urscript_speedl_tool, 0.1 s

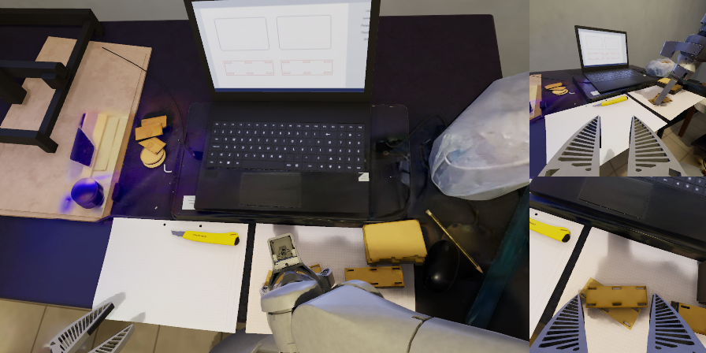R -57 795 142, -7 95 30, 97 -1 24, 113. L -369 716 70, 62 33 72, 77 -5 -64, 50. Camera 812, -13 90 42, 99 15 0

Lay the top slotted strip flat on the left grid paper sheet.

speedl(in_tool([-0.003, -0.002, 0.001, 0.01, 0.02, -0.02]), a=5) # right
rq_move(36) # right
speedl(in_tool([0.000, 0.000, 0.000, 0.00, 0.00, 0.00]), a=5) # left
rq_move(148) # left
